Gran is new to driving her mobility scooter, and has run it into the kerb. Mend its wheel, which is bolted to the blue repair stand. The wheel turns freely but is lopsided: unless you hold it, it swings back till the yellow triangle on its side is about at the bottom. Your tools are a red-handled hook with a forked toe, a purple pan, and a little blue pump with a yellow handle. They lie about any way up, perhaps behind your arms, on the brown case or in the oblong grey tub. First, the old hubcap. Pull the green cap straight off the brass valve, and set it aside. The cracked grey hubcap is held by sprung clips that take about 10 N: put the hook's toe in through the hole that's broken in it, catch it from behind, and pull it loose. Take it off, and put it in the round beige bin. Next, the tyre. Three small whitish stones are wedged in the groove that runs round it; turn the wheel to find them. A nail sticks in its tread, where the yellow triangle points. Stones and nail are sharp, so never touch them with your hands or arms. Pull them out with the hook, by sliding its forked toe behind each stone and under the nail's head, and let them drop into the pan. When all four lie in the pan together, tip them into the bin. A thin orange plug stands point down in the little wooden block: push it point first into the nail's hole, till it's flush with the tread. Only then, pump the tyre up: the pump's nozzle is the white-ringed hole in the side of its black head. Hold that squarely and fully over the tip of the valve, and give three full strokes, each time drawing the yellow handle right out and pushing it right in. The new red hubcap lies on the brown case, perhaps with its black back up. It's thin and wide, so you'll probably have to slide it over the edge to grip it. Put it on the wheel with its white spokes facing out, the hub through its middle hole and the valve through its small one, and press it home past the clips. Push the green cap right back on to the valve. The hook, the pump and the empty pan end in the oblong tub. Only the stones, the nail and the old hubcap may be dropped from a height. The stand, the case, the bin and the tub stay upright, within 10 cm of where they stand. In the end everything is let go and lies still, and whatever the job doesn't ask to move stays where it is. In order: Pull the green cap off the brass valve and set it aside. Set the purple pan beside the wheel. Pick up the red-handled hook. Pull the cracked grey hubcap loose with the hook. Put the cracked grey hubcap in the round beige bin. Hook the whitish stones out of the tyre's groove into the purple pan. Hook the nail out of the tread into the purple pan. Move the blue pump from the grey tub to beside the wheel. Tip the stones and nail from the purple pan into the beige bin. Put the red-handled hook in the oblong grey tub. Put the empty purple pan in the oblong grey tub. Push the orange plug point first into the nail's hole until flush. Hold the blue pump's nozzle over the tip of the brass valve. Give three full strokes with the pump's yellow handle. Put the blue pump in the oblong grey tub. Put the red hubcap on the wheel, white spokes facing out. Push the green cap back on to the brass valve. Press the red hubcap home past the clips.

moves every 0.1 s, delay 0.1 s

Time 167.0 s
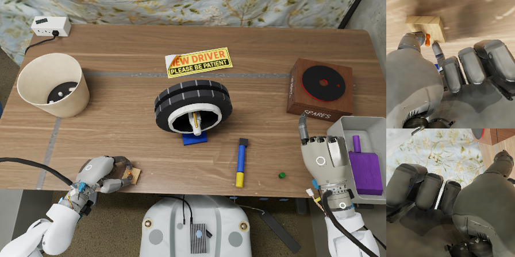C566 R579658312540547579536571439088e586633158 L446699295546588512475500597017e379611184

R473500494499496498500
R473500494500496498500
R468500493500495498500
R462501493500494498500
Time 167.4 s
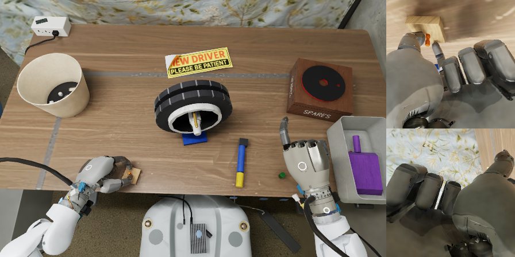C566 R566658309537546581543569442089e585632156 L446699295546588512475500597017e379611184

R472500495500496498500
R472500495501496499500
R468500495502494498500
R462501494502493498500e502502503
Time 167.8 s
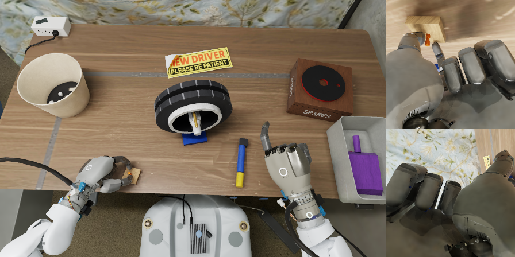C566 R553659307532544584549568446089e584632156 L446699295546588512475500597017e379611184

R473501496502495499500
R472501496503495499500
R468501496504493497500
R463502496504492498500
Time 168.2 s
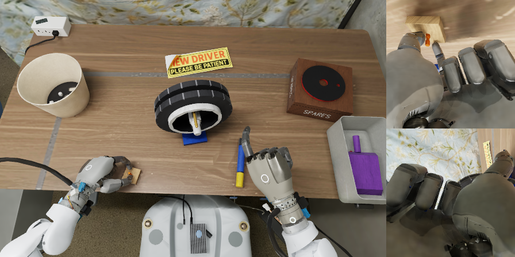C566 R541659304526539588556568453089e584633157 L446699295546588512475500597017e379611184

R474501498503495499500
R473501498504494498500
R468500497506492497500
R463501497506492497500
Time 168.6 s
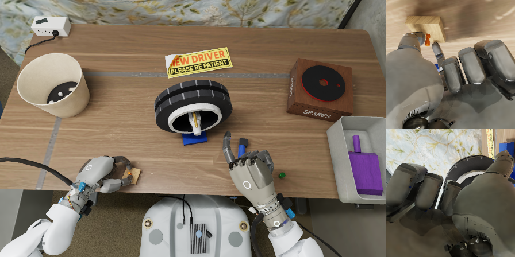C566 R529660303519533593562569463089e583636159 L446699295546588512475500597017e379611184

R474501499505494498500
R473500499505494498500
R471501499506493497500
R471501499506493498500e500509515
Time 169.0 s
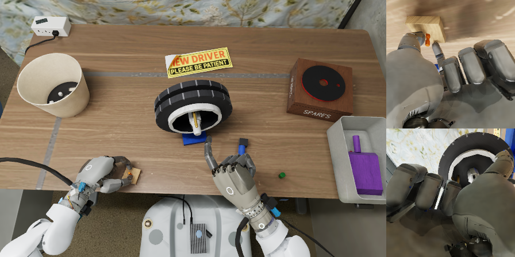C566 R519661302512526596567569473089e582638163 L446699295546588512475500597017e379611184

R478500500505494499500e501508514
R482499500504495499500
R489499505503498499500
R493499509
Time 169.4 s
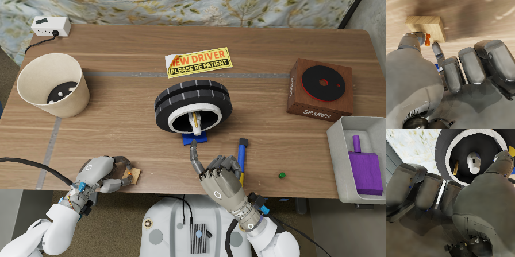C566 R511662302505520598571569482089e581641167 L446699295546588512475500597017e379611184

R495498510501499500500
R496499509
R496499509
R496499508501499499500
